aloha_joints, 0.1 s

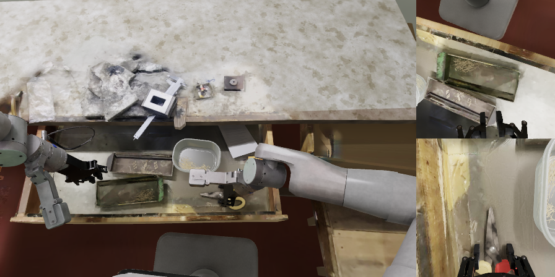R joints 77 40 -108 -110 50 46 20, 308 -49 22, 0 34 -94, 100 -1 -1, 41. L joints -122 85 128 -113 -2 -41 -73, 311 303 147, -1 -26 -97, -37 90 -24, 16. Camera 134 -12 843, 40 2 -92, 5 -100 0
[-2.129, 1.488, 2.235, -1.973, -0.027, -0.712, -1.271, 0.23, 1.351, 0.690, -1.882, -1.917, 0.878, 0.799, 0.356, 0.59]

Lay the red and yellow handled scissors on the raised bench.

[-2.129, 1.488, 2.235, -1.973, -0.027, -0.712, -1.271, 0.25, 1.339, 0.680, -1.885, -1.907, 0.876, 0.795, 0.346, 0.34]
